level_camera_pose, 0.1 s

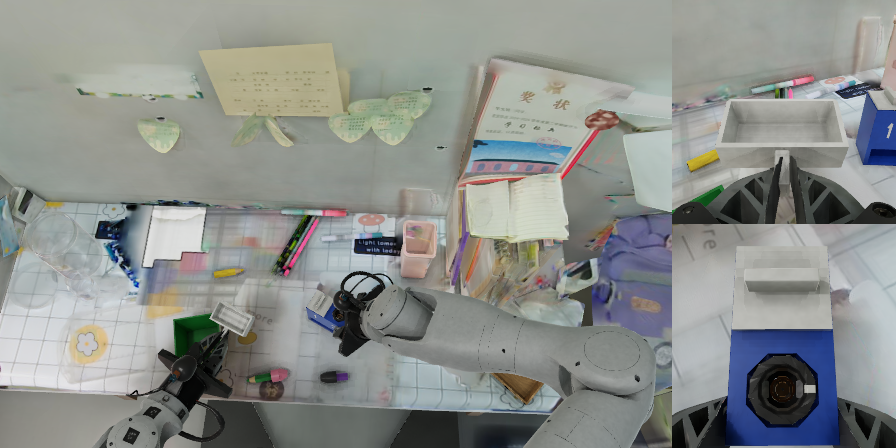R 1 1169 309, -39 89 23, 51 0 86, 44. L -221 1101 266, 43 36 83, 89 0 -46, 8. Camera 1227, -1 91 41, 100 1 0
R500792327461589523551500586044 L445775316543536583589500454008

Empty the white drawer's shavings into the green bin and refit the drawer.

R500792327461589523551500586030 L448775317543537582588500453000
